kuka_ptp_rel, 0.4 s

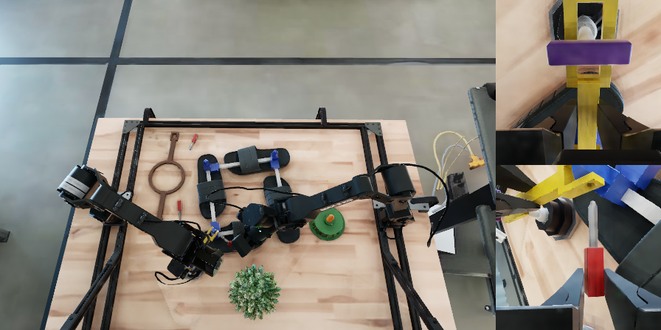R joints 9 115 70 0 -11 58, -108 48 86, -29 67 -68, 59 -44 -68, 13. L joints -27 103 73 -60 -7 98, -123 160 90, 11 -7 -99, 57 82 0, 14. Camera -294 14 1054, 43 0 -90, 1 -100 0

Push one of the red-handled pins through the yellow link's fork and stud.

R: PTP_REL {A1 -0.04, A2 0.01, A3 0.15, A4 -0.27, A5 -0.02, A6 0.48}
R: GRIP(0.0)
L: PTP_REL {A1 -0.24, A2 -0.02, A3 -0.21, A4 0.28, A5 0.11, A6 -0.25}
L: GRIP(0.0)
